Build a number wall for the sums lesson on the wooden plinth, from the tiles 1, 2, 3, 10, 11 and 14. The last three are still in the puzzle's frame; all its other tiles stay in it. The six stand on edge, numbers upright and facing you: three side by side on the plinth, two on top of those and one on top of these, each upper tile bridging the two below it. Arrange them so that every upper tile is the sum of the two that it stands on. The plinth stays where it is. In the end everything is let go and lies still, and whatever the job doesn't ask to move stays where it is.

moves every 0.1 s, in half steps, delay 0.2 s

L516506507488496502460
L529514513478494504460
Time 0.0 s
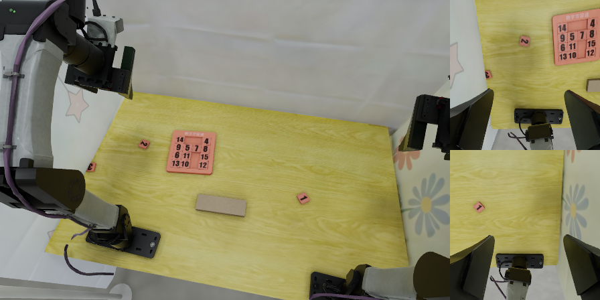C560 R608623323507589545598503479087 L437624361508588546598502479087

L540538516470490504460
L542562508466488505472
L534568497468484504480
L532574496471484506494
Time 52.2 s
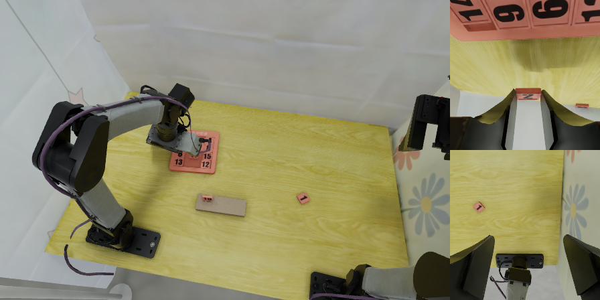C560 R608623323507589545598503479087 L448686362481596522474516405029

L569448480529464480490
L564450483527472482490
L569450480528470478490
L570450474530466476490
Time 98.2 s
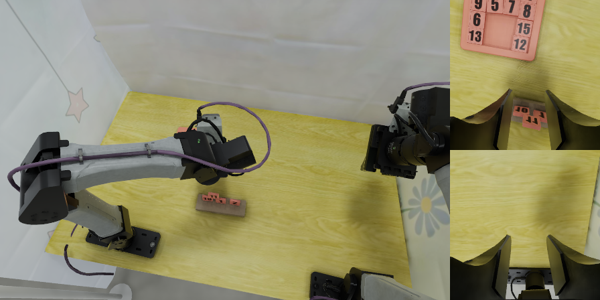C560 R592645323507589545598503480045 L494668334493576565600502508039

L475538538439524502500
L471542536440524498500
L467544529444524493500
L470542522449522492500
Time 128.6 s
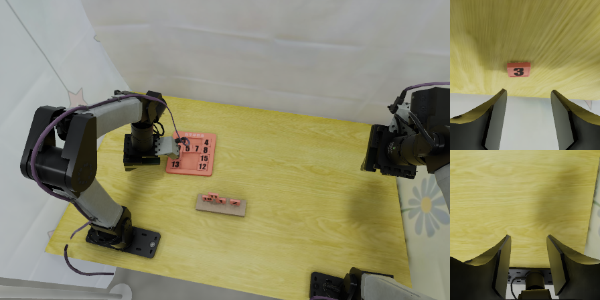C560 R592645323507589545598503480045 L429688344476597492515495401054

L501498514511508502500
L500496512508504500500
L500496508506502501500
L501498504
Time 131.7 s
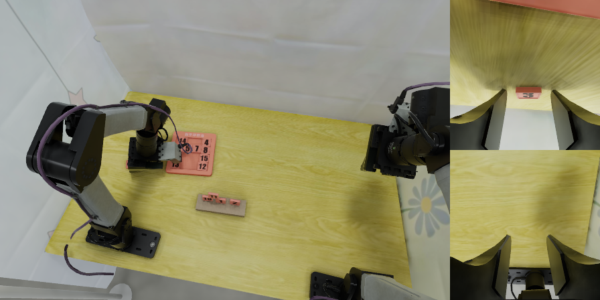C560 R592645323507589545598503480045 L429696347474597498511501401054

L500500500500500500480
L500500500500500500493
L500500500500500500493
L500500500500500500493
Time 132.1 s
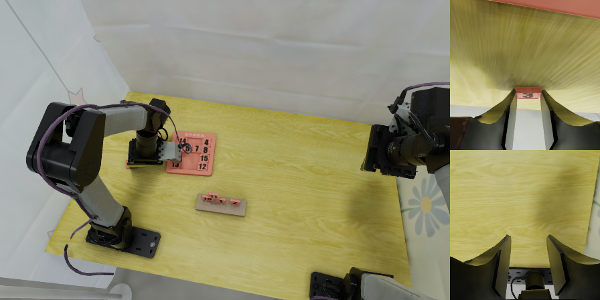C560 R592645323507589545598503480045 L429696347474597498511501401029

L500496500
L500490500
L500482500
L500472500
L521454502507492496490
L540434504517486495490
L562426504529478492490
L575426499535470489490
L560442494527468491490
L559446490529464490490
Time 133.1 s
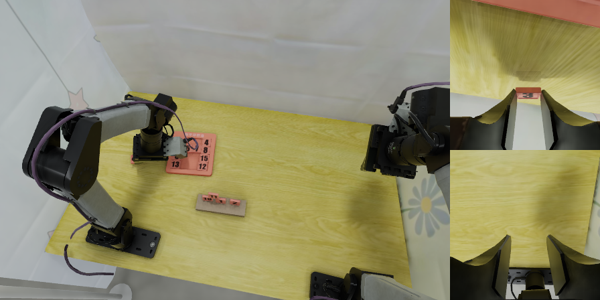C560 R592645323507589545598503480045 L436690348476597506512510401029

L563446487532462487490
L555448489531468490490
L557442491534464487490
L561440490536460485490
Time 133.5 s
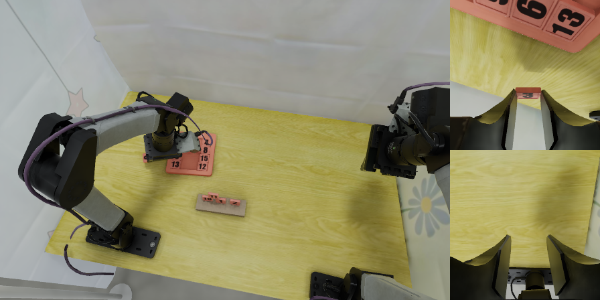C560 R592645323507589545598503480045 L447685347479596516523521405029

L553446489532466487490
L556444485535464483490
L556442483537460480490
L548446484533466483490
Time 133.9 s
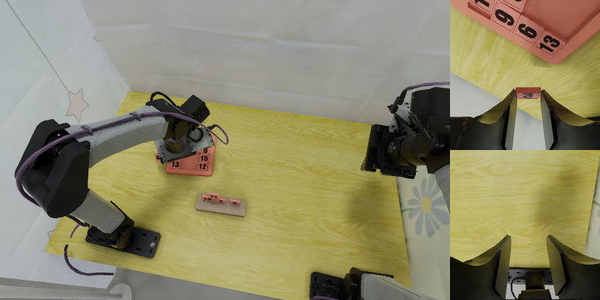C560 R592645323507589545598503480045 L457681346482595526533531411029

L552444484536464478490
L555444481538460476490
L544450483532466477490
L547446482535464473490
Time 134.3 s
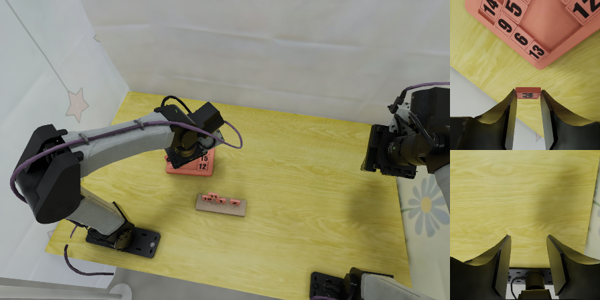C560 R592645323507589545598503480045 L467676342485591538546540421029

L549444478539460470490
L559440470542458465490
L565438469545458460490
L555442471545454458490
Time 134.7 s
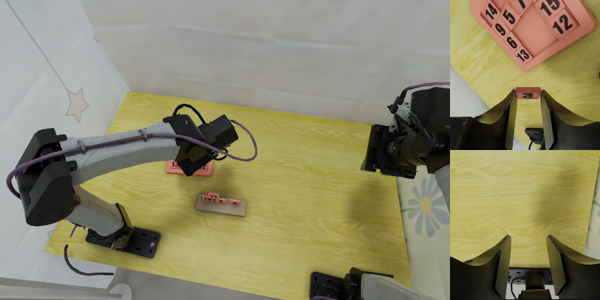C560 R592645323507589545598503480045 L476673337488587548558546433029

L551444471544454456490
L546448475546456454490
L544452475546458454490
L542456477546460454490
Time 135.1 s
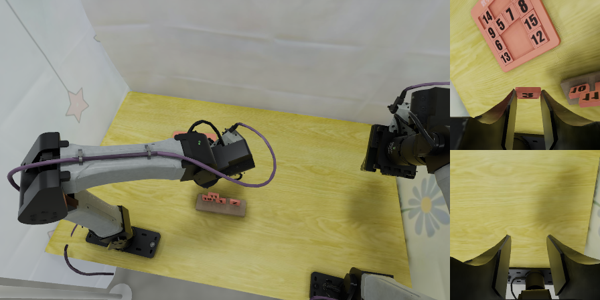C560 R592645323507589545598503480045 L487668330494578562574545450029

L543460481545460452490
L542466484545464452490
L540468484545468452490
L538472486547472450490
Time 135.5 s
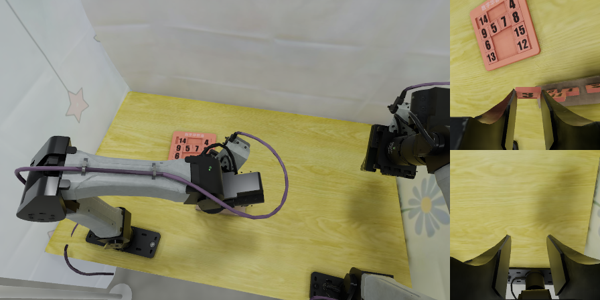C560 R592645323507589545598503480045 L495665323499566575587538468029

L540472488549476447490
L538482488549482447490
L537488491547486450490
L524486497539490460490
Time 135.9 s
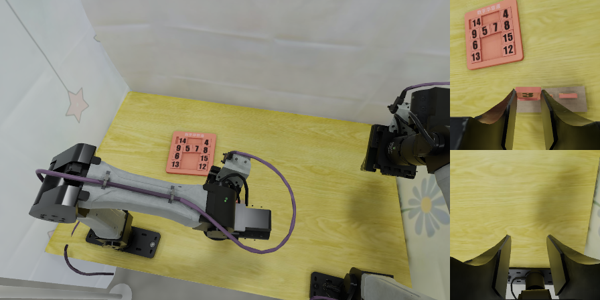C560 R592645323507589545598503480045 L501665318502551586595524483029

L513492504531492469490
L504496507526496476490
L500502508521498484490
L499504506518500490490
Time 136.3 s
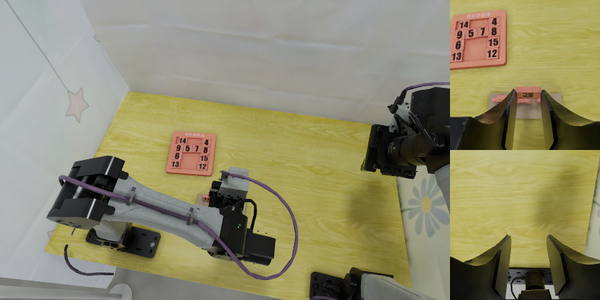C560 R592645323507589545598503480045 L506667316506537593599509490029

L505502503516500489490
L509502502516502489490
L506502501516502489490
L506502501516502489490
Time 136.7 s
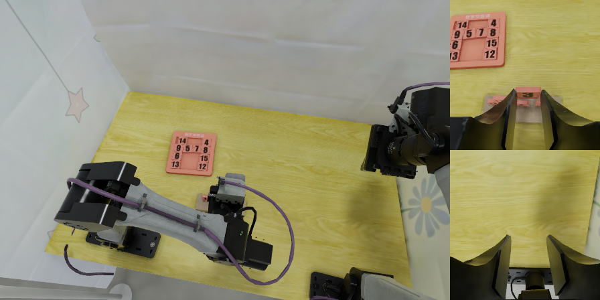C560 R592645323507589545598503480045 L506670316507532594599506491029

L507498503512502489490
L503492504511502492490
L503488505509502492490
L505486505509502492490
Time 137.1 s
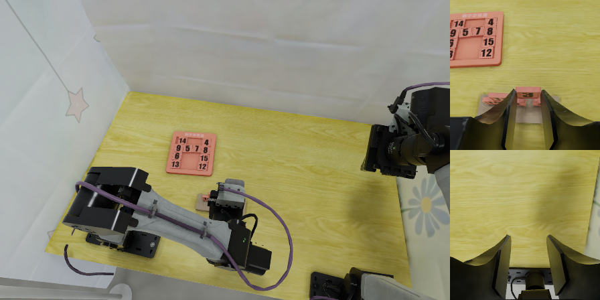C560 R592645323507589545598503480045 L507672315508529595599504491029

L503488505509502494490
L503488504509502494490
L503490504507502495490
L502492502505502497490
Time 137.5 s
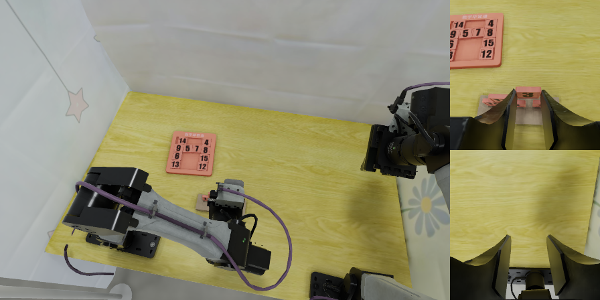C560 R592645323507589545598503480045 L507671315508528596600503491029

L500494502
hold
hold
hold
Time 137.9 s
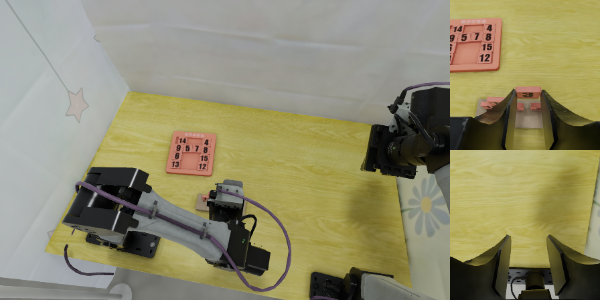C560 R592645323507589545598503480045 L507670316510525596599501490029

hold
L497504496
L499510496498500500490
L499518494
L499526494496500501490
L501530496
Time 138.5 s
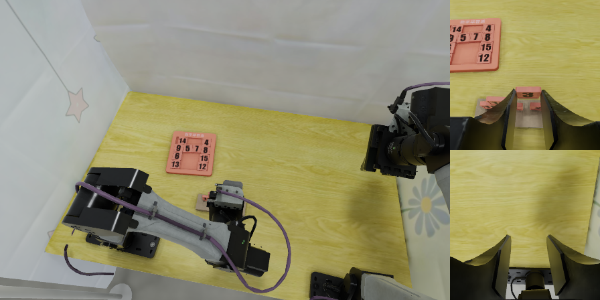C560 R592645323507589545598503480045 L507670315510525596599501489029

L501532496
L503532495
L503530495
L504530497
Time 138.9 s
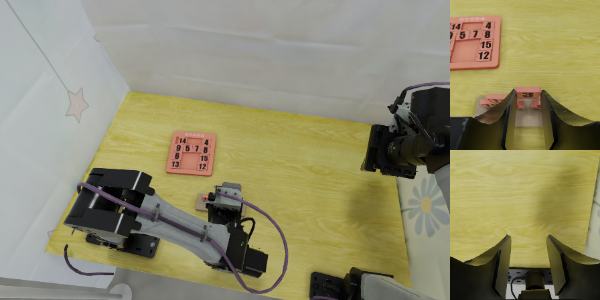C560 R592645323507589545598503480045 L507673315510524596599501489029

L504528497
L504526497
L504522497
L504518497
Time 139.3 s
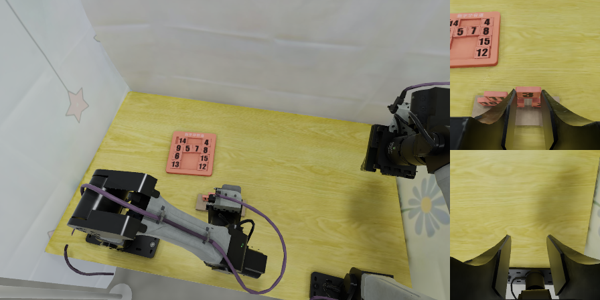C560 R592645323507589545598503480045 L507675315511525596599501489029

L502516498
L502514498
L502514498
L500514498
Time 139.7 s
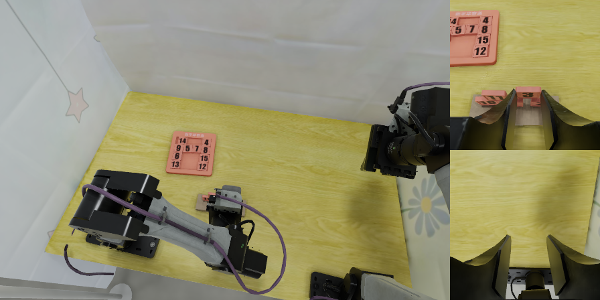C560 R592645323507589545598503480045 L507676315511525596599501489029

L500512498
L500510498
L498506498
L498504498
hold
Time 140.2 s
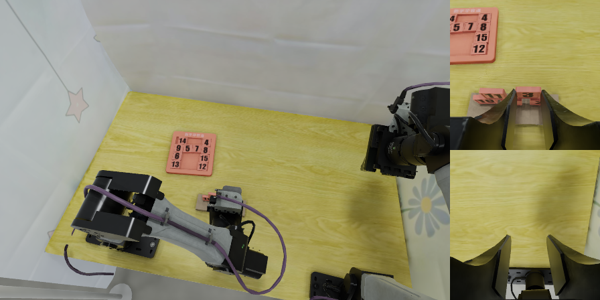C560 R592645323507589545598503480045 L507677315510525596599500489029

hold
hold
hold
L498500500
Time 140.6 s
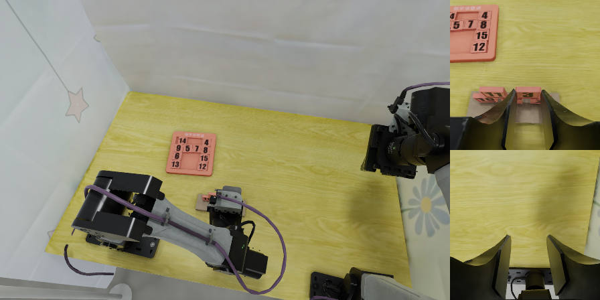C560 R592645323507589545598503480045 L507678315510526596599501489029

hold
L498502500
L496502501
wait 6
L500500500500502500514
L502500500500502500508
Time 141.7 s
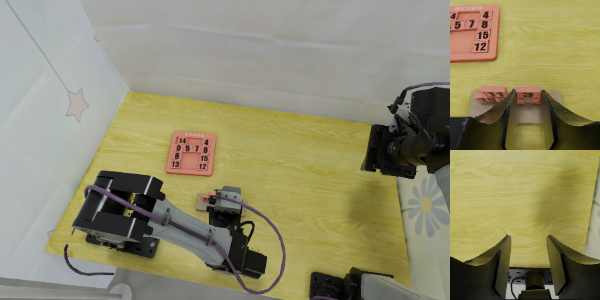C560 R592645323507589545598503480045 L507678315510526596599501489029

L502498500500502498505
L506496499
L504494499
L502494500
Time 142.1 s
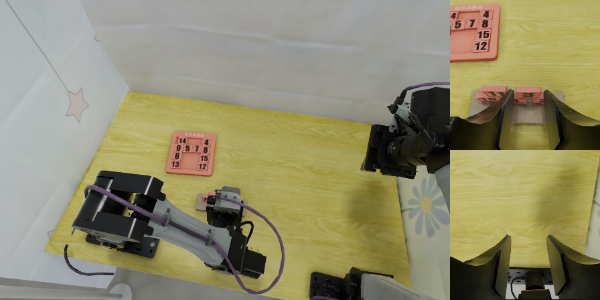C560 R592645323507589545598503480045 L506679315510526596599502489037

L502494500
L502486500499500494500
L502478500498500492500
L502472500498500488500
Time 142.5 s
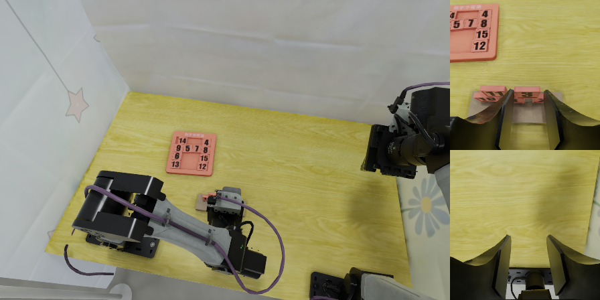C560 R592645323507589545598503480045 L507679315510526596599502489037

L502468500498500488500
L502468500498500488500
L502470500498500488500
L500468500498500488500
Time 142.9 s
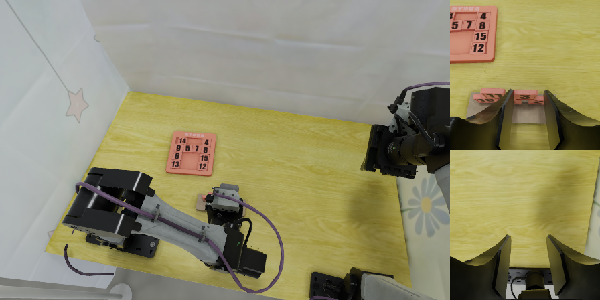C560 R592645323507589545598503480045 L507675315512527596599496489037

L500466500497500486500
L496460513490494490500
L493454526480488492500
L490464541470484502500
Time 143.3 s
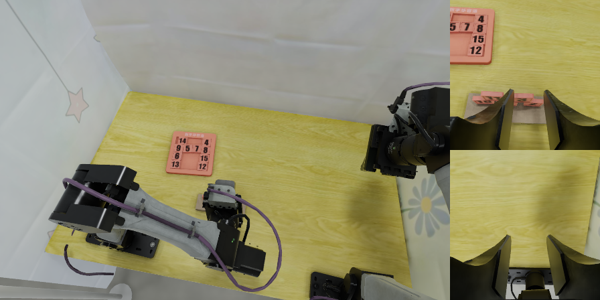C560 R592645323507589545598503480045 L508671314514528595599489489037

L491476555462480512500
L493494556457482519500
L495506554453486522500
L495512554449492522500
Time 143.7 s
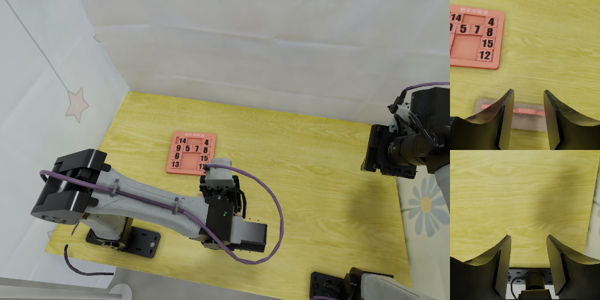C560 R592645323507589545598503480045 L505665322505540592599489500037

L495514556447494521500
L493518558446498517500
L494524560446502515500
L490532563444506515500
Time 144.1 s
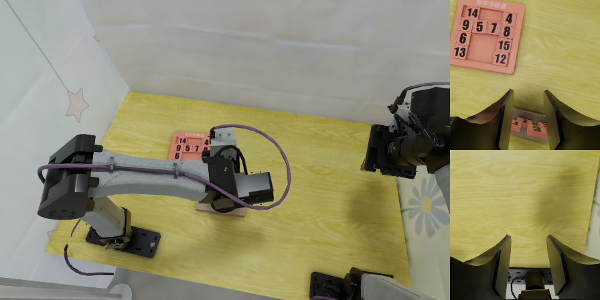C560 R592645323507589545598503480045 L501666333491559580599502510037

L489536566444508513500
L500528543456510507500
L496526542460512502500
L489528549457512498500
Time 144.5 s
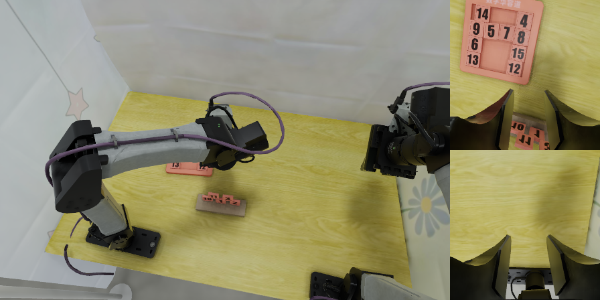C560 R592645323507589545598503480045 L496669343482575564598513512037

L493524548463508497500
L485526556462506495500
L480528553460510494500
L484526550462510491500
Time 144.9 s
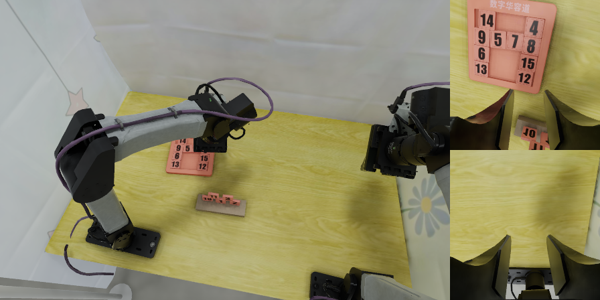C560 R592645323507589545598503480045 L491673352481586547598518507037

L470530553462510491500
L464534546459512490500
L465532540461512489500
L458534537458510486500
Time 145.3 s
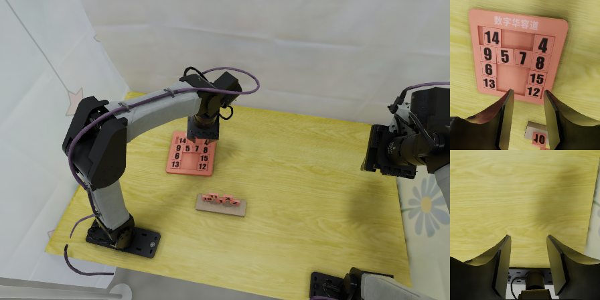C560 R592645323507589545598503480045 L485677361483593533599517503037

L461534530460512485500
L462534524462510485500
L471530516469510486500
L481528508473508487500
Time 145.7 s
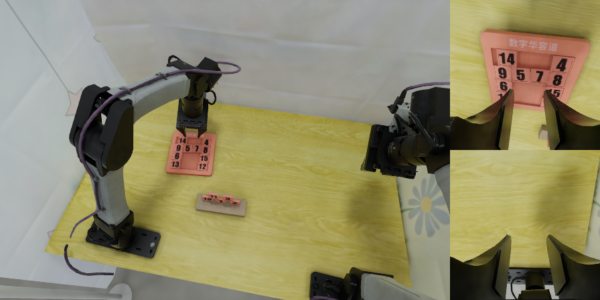C560 R592645323507589545598503480045 L477681368488598518599513498037

L489526504477508488500
L491526504479504488500
L491524504482502489500
L491522504484500491500
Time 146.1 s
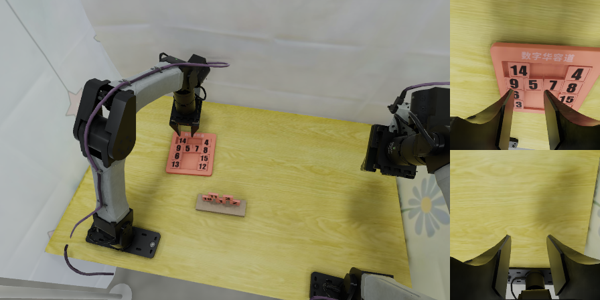C560 R592645323507589545598503480045 L472684370491599510599510493037

L495520505486500491500
L495520505486500491500
L495520507486498491500
L495518507488498490500
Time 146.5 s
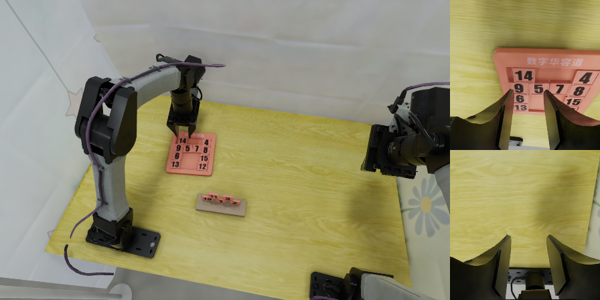C560 R592645323507589545598503480045 L470687371493600505599507491037

L499514506490498492500
L503510504491498494500
L505510503491496494500
L505510503491496494500
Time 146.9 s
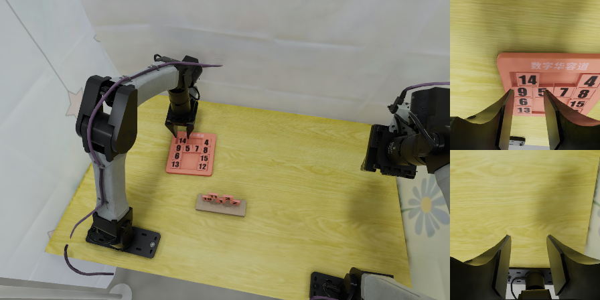C560 R592645323507589545598503480045 L469688371495600503599506490037

L504510501491496494500
L502508498493496495500
L499504496493498497500
L501500496
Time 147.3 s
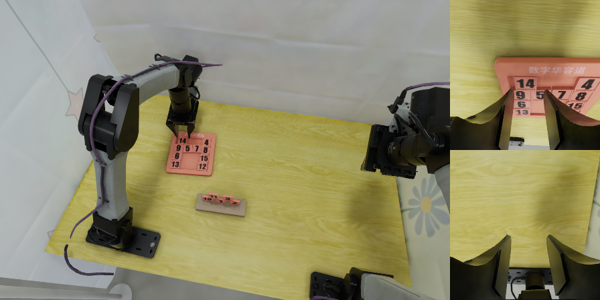C560 R592645323507589545598503480045 L469689372496600502599504490037

hold
hold
hold
hold
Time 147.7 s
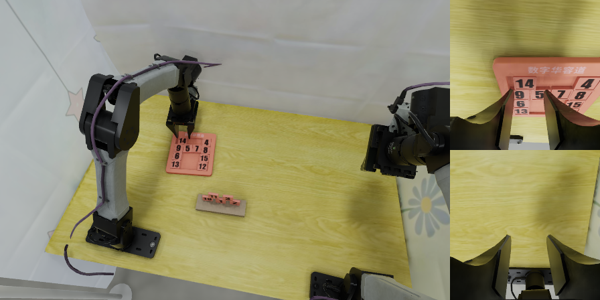C560 R592645323507589545598503480045 L470690372498600499600502491037

hold
L496506501
L496510499
L496512499
L496516499
L496520499
L496520499
L496518499
L498516500
L498516502
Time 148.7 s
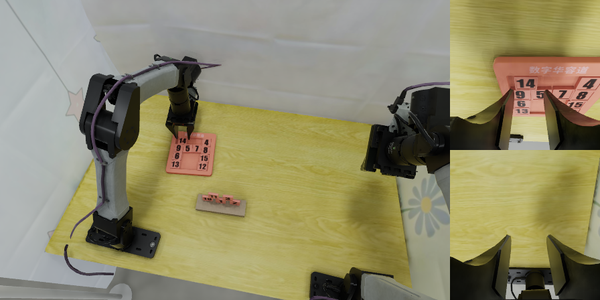C560 R592645323507589545598503480045 L469690371497600498600503491037

L498514502
L498514502
L498512502
L499508506
L501504506
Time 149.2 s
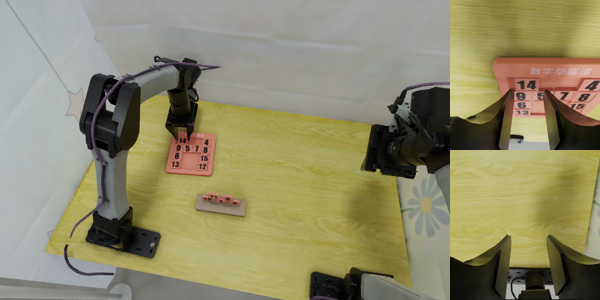C560 R592645323507589545598503480045 L469691371497600498600503491037

L501500504
hold
hold
hold
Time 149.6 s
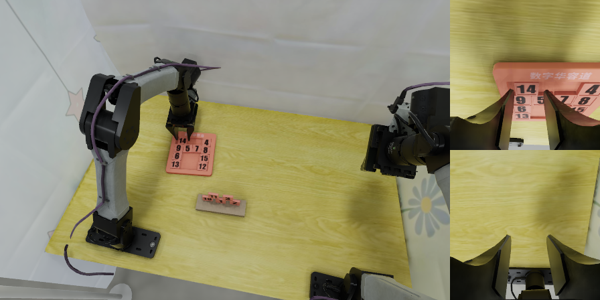C560 R592645323507589545598503480045 L469692372498600499600502491037

hold
L500502498
L500504500
L500508500
L500510500
L500512500
L500512500
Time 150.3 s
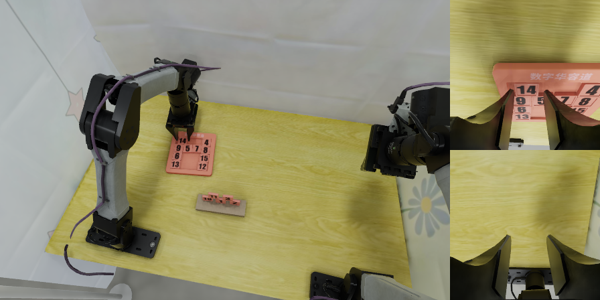C560 R592645323507589545598503480045 L469693371498600499600502491037

L500508502
L500506502
L500504502
hold
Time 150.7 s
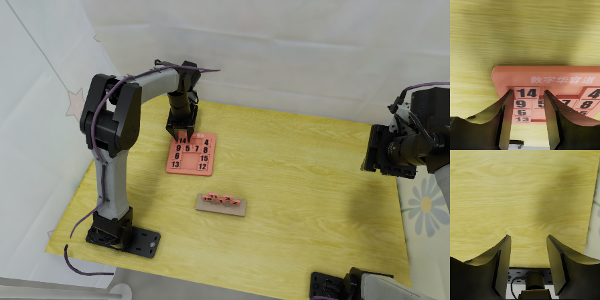C560 R592645323507589545598503480045 L469694371498600499600502491037

hold
hold
hold
hold
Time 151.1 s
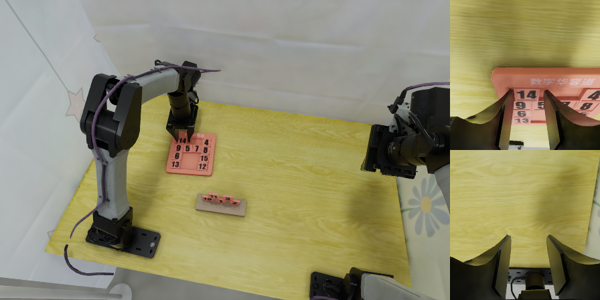C560 R592645323507589545598503480045 L469694371498600499600502491037

hold
L500500500500500500484
L500500500500500500484
L500500500500500500491
L500500500500500500493
L500500500500500500492
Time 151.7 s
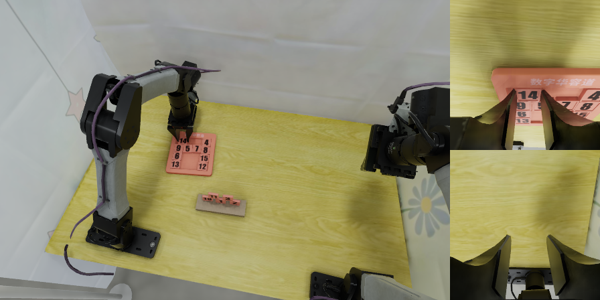C560 R592645323507589545598503480045 L469694371498600499600502491029

L500500500500500500492
L500490502502500500490
L501482504505500497490
L503472505507500496490
L504464507511500496490
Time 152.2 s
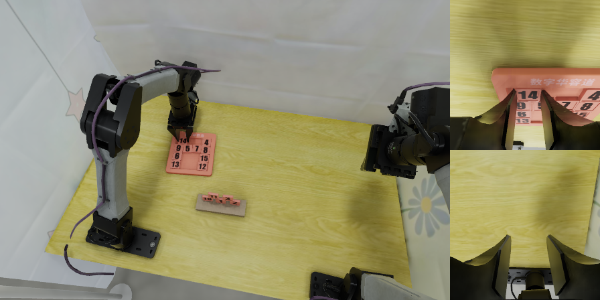C560 R592645323507589545598503480045 L469694371498600499600502491029

L504454509513500495490
L504444511517500493490
L505434515521500492490
L505428515521500492490
L518420507517502493490
L532416496511504496490
